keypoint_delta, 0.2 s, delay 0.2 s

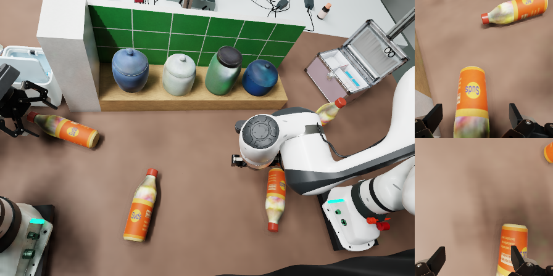R 330 699 295, 39 90 19, 92 -39 -6, 90. L -307 702 370, 68 73 -9, -31 18 -93, 90. Camera 815, 21 86 46, 97 -23 0

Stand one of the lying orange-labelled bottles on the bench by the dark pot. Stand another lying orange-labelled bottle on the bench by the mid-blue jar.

R570508413499496521498504491 L482522508511512539499484525
